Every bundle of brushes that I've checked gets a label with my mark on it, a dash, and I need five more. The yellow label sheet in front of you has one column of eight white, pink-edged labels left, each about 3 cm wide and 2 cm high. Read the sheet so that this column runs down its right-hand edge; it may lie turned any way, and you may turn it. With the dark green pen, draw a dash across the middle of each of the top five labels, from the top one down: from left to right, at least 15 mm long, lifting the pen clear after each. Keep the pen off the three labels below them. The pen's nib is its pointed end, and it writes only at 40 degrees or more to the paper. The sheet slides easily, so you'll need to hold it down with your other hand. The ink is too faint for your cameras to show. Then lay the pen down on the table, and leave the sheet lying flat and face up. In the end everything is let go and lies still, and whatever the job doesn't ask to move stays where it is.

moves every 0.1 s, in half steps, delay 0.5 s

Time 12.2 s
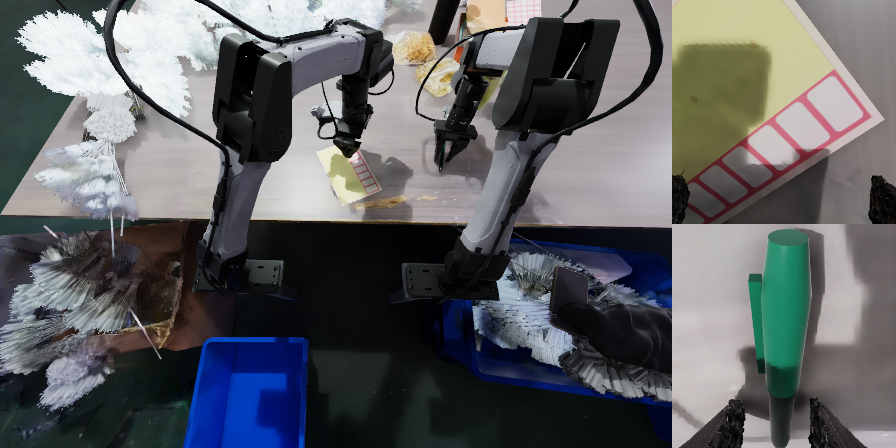C567 R575638359491593465596499473032 L509626366499600499531501595084

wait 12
R500502500500500500468
R500502500500500500468
R500502500500500500489
R500502500500500500492
R500502500500500500492
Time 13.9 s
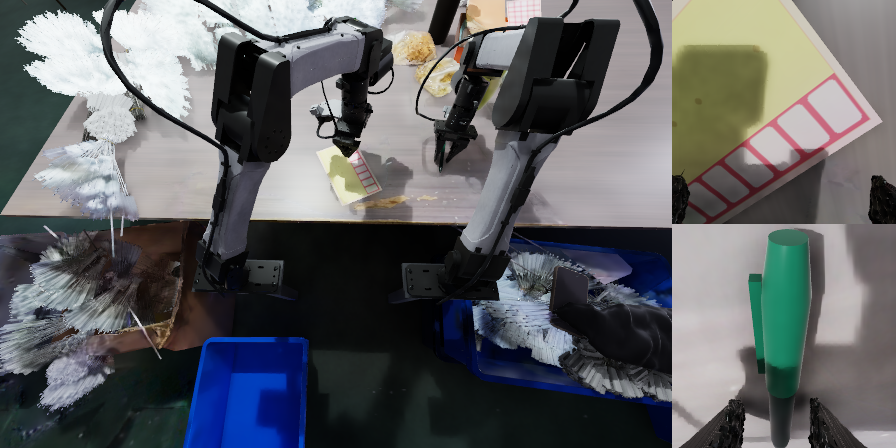C567 R575638359491593465596499473032 L508626366499600499531501595084

R500502500500500500492
R500488500 L499500498506514500500
R500476500 L499496498513528500500
R500454500 L495494497519542500500
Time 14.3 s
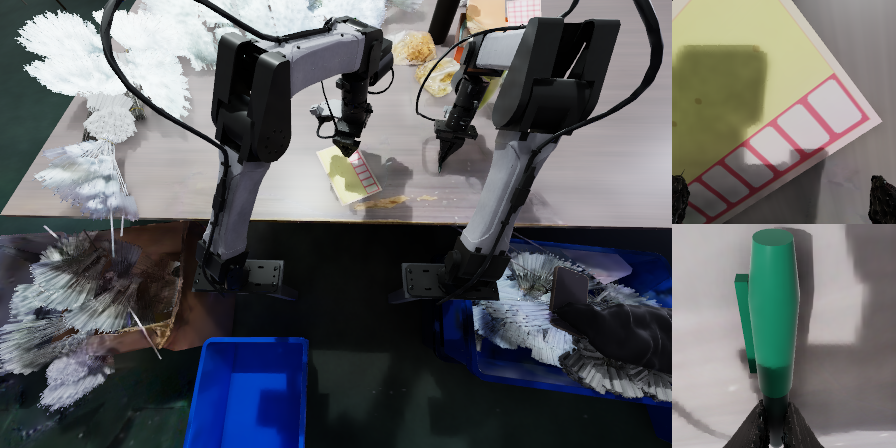C567 R575638359491593464596499473009 L508626366499600499531501595084

R500434500 L496482501527550498500
R494422502508500504492 L500470508532552496500
R487416498513498507492 L506466513536556493500
R475418493518496511492 L508472512536556495500
R468412497525494513492 L507478508534558496500
R461418502529494514492 L507480510535558497500
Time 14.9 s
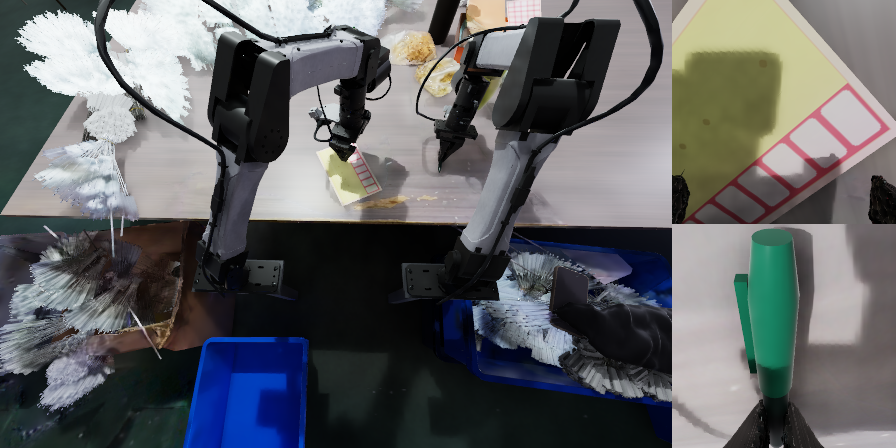C567 R574636360490594466596501473009 L505628364497600502546500589084

R458430513534492515492 L510480512536558495500
R453442519536492514492 L511478513536558495500
R450446522536490514492 L511476513538558494500
R450446526538492513492 L513476515538556494500
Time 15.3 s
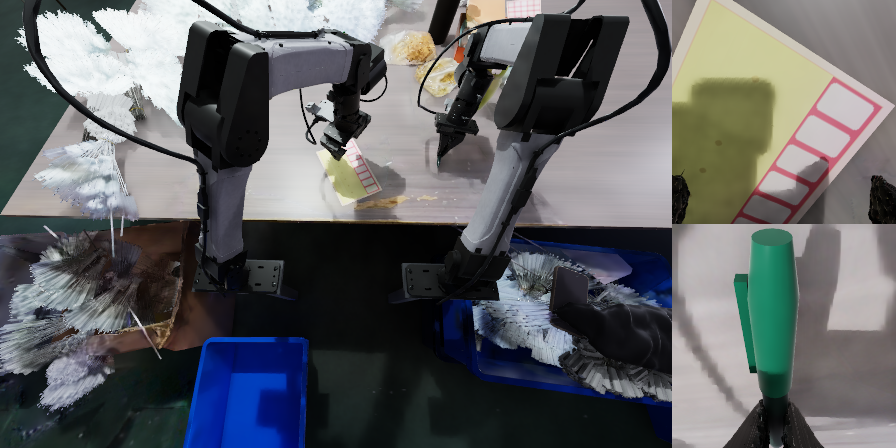C567 R571631360484595472596508472009 L504626363500599512566491574084

R450446528540492515492 L511476515538556494500
R451446530542492514492 L511476515540556494500
R451446532542492514492 L511476515540556494500
R450446534543492516492 L511474515539556492500
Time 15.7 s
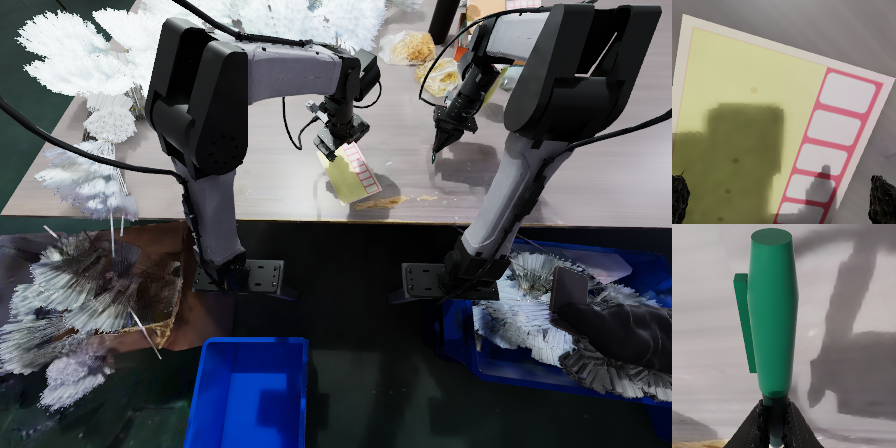C567 R566628361478595480595517475009 L502626362504598519581485556084

R448446535543494516492 L516472516539556492500
R448446535545494515492 L514474517539556490500
R449446537545496515492 L516474516536558489500
R447444539545496515492 L517474514536558487500
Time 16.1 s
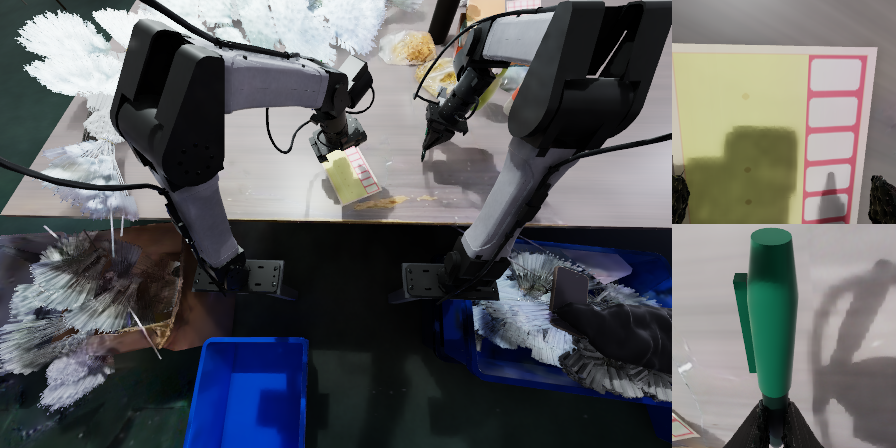C567 R558627363470595493594529480009 L501627360512595528594480528084

R448444541545496517492 L519472513536558487500
R448444541545498517492 L522472510538560486500
R448442541547498517492 L522472510538560486500
R447440544547498517492 L522472510538560486500
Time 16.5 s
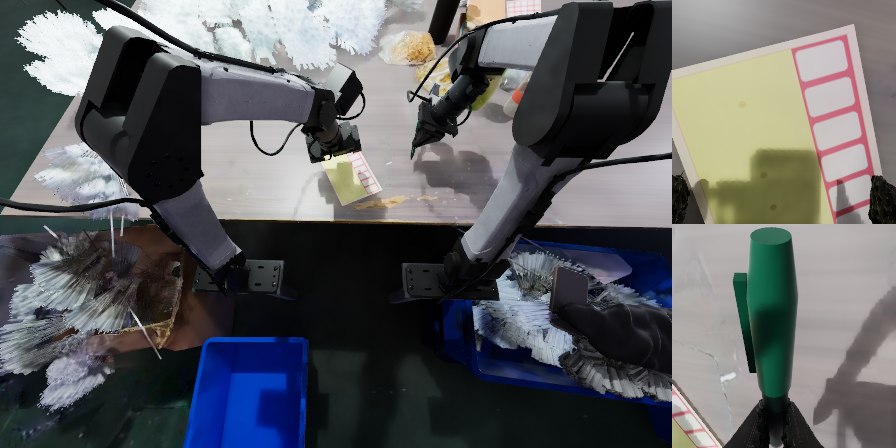C567 R551627365463593503592537487009 L499627360518592534598479505084

R445438546550498518492 L522472510538560486500
R446438548550498518492 L523470507539560486500
R446436548550498520492 L523470505539562486500
R445434551550498520492 L525470505539562486500
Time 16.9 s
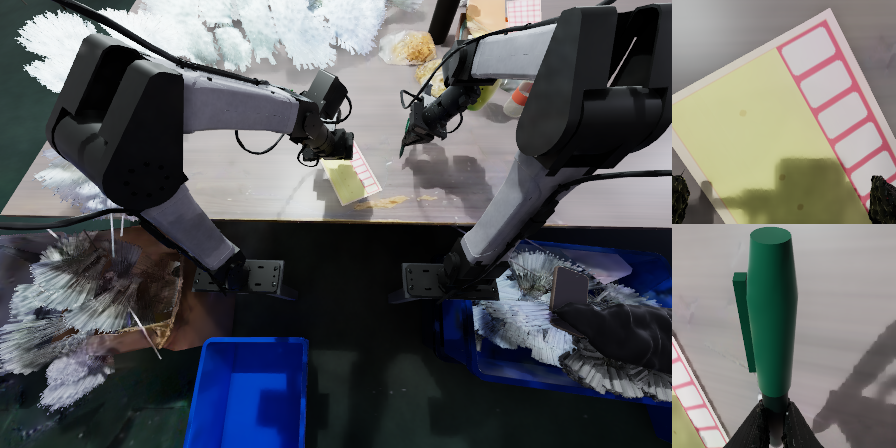C567 R544627366456589513589545493009 L497628359528589536595479479084

R445432553550498520492 L525470507539562484500
R445430553552498519492 L525472505539562484500
R445428553553498521492 L524472503539562486500
R445426553555496521492 L523476501539562486500
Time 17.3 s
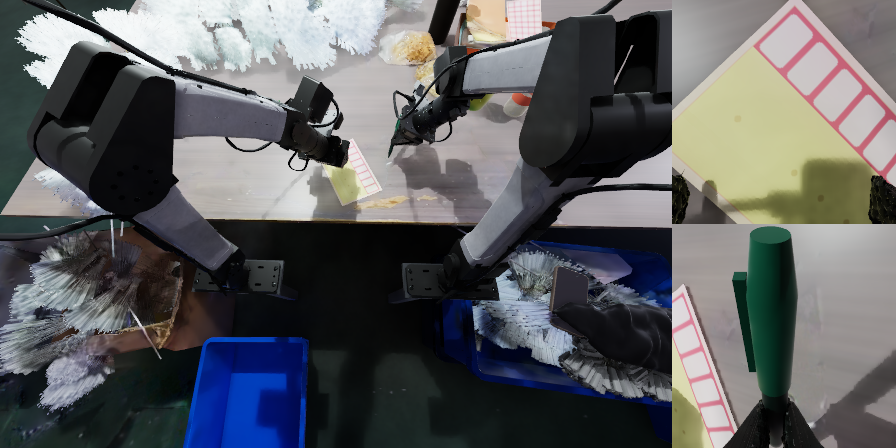C567 R536627369449582525585553501009 L496629358539585535585481451084

R444422555555496523492 L525480499539564486500
R442422556555496523492 L524486495538562486500
R441426554555498523492 L521494493536562487500
R443432551553498523492 L520518490526548490500
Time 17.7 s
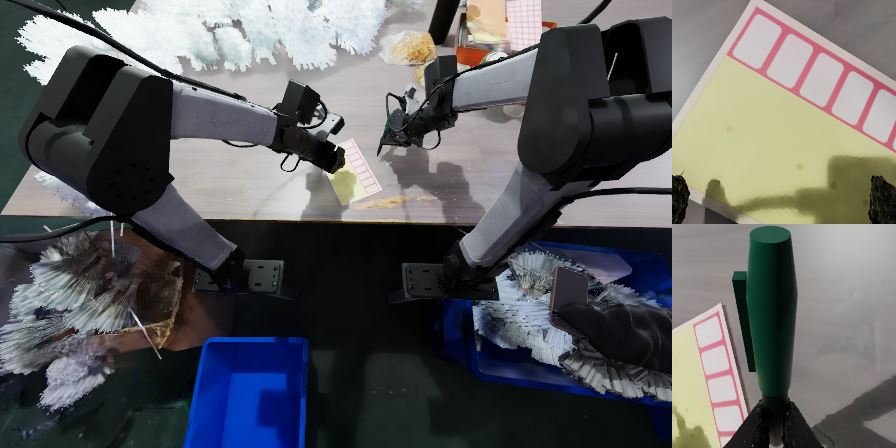C567 R529629371442574534581558509009 L495629358549581533570486430084

R444440549551498524492 L517538488518532490500
R447448550551498522492 L517540488513522489500
R448452548549498522492 L517532493513516488500
R453452544544498520492 L510524491508510491500
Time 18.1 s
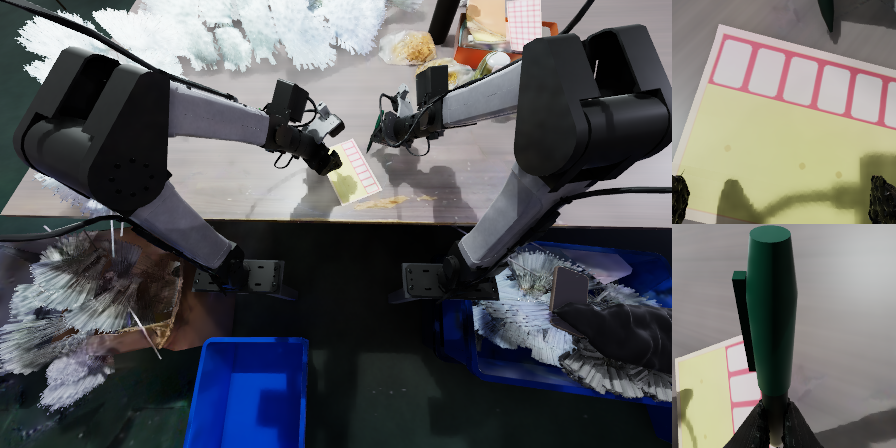C567 R522627374436563543575563520009 L496628359559576529550494413084

R460450540538498515492 L502528480501506496500
R467454535533500511492 L495536470494504500500
R475456527526500509492 L495536470492504500500
R484460524523502505492 L491542465489504504500
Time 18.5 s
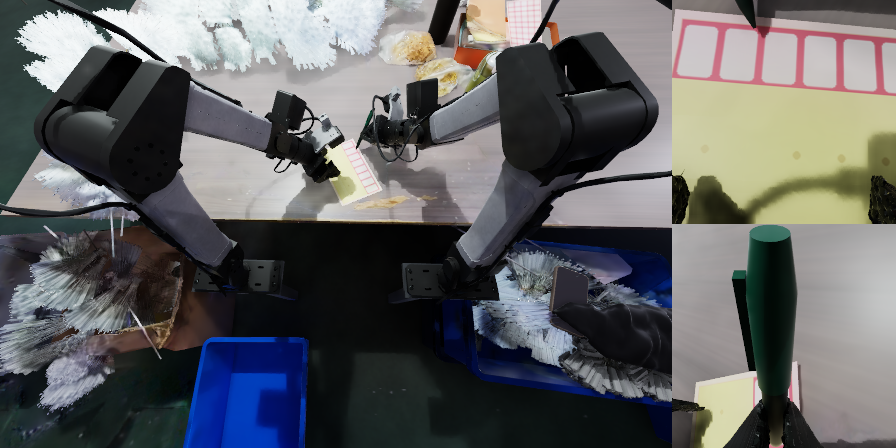C567 R515629377431552550570565529009 L496635357561575526542497410084

R488466521518502505492 L488548462487504504500
R489468518518502503492 L487552458485502507500
R490470516518502503492 L484554455482502508500
R492474515516502503492 L481560452480500508500
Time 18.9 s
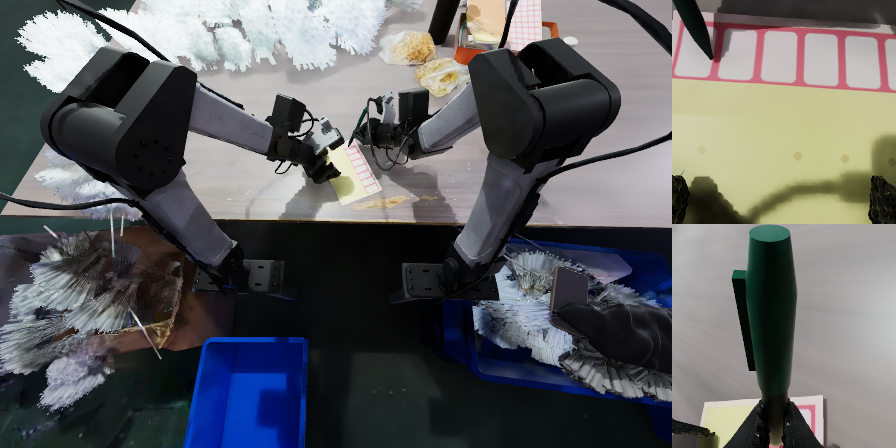C567 R511629379428545553567566535009 L496635358561574527542498409084

R492476515515502502492 L479564448478500511500
R492478513513502502492 L477566446476500512500
R493478513513502502492 L477566446476500512500
R493478513513502500492 L477566446476500512500
